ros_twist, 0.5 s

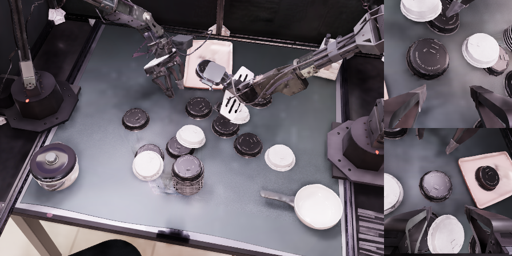R 77 -56 72, 41 51 -76, 91 -26 31, 54. L 93 77 68, -42 -49 -76, -91 26 33, 54. Camera -718 -121 982, 59 11 -80, 18 -98 0

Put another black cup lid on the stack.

right_twist: {linear: {x: -0.001, y: 0.000, z: -0.001}, angular: {x: 0.00, y: 0.00, z: 0.00}}
right_gripper: {position: 0.054}
left_twist: {linear: {x: 0.000, y: 0.001, z: -0.001}, angular: {x: 0.00, y: 0.00, z: 0.00}}
left_gripper: {position: 0.054}
